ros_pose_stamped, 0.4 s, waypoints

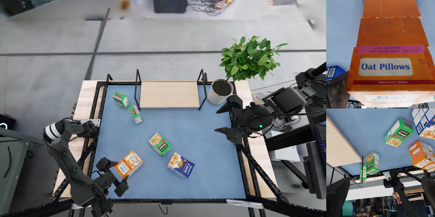R -46 -213 342, 12 61 -78, -96 26 5, 79. L -225 221 116, 40 -41 -82, 72 70 0, 78. Camera -252 15 920, 41 0 -91, 0 -100 0
right_pose: {position: {x: -0.0461, y: -0.2126, z: 0.3420}, orientation: {x: -0.567, y: 0.755, z: 0.219, w: 0.245}}
right_gripper: {position: 0.0795}
left_pose: {position: {x: -0.2253, y: 0.2212, z: 0.1159}, orientation: {x: 0.370, y: 0.878, z: -0.117, w: 0.279}}
left_gripper: {position: 0.0779}

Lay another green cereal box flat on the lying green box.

right_pose: {position: {x: -0.0460, y: -0.2127, z: 0.3419}, orientation: {x: -0.566, y: 0.755, z: 0.220, w: 0.245}}
right_gripper: {position: 0.0798}
left_pose: {position: {x: -0.2257, y: 0.2204, z: 0.1594}, orientation: {x: 0.368, y: 0.880, z: -0.118, w: 0.277}}
left_gripper: {position: 0.0798}
